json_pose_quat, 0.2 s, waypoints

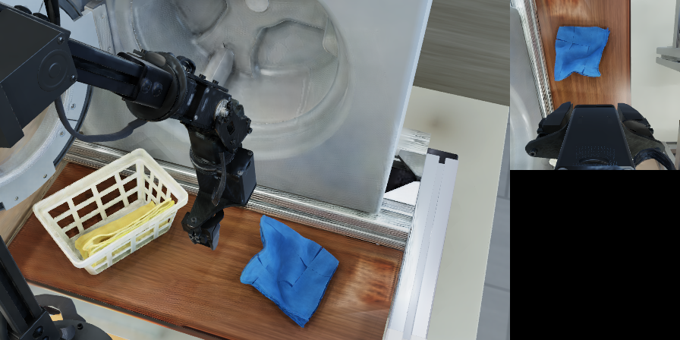R 218 -46 135, 10 -3 -99, -99 8 -10, 51. Camera -165 -210 673, 62 21 -75, 32 -95 0
{"arm": {"position": [0.218, -0.046, 0.135], "rotation": [0.024, -0.677, 0.734, -0.044], "gripper": 0.051}}

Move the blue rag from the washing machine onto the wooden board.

{"arm": {"position": [0.216, -0.045, 0.135], "rotation": [0.021, -0.678, 0.734, -0.040], "gripper": 0.052}}
